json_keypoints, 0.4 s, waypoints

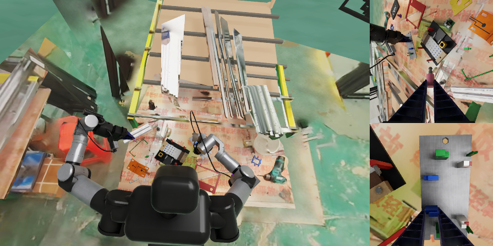R 412 -159 58, 20 13 -97, 57 -82 0, 22. L 392 276 287, -5 -68 -73, -21 72 -66, 13. Camera 10 -49 1379, 42 1 -91, 5 -100 1
{"right": {"points": [387.8, -175.0, 174.5, 400.1, -141.7, 58.0, 423.8, -176.1, 58.1]}, "left": {"points": [397.8, 357.4, 374.5, 388.3, 287.7, 275.9, 395.3, 263.6, 297.9]}}

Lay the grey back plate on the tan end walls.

{"right": {"points": [374.6, -89.7, 238.5, 384.4, -57.8, 122.3, 405.5, -76.9, 122.4]}, "left": {"points": [398.0, 357.4, 374.5, 389.8, 283.0, 280.3, 394.0, 268.3, 293.6]}}
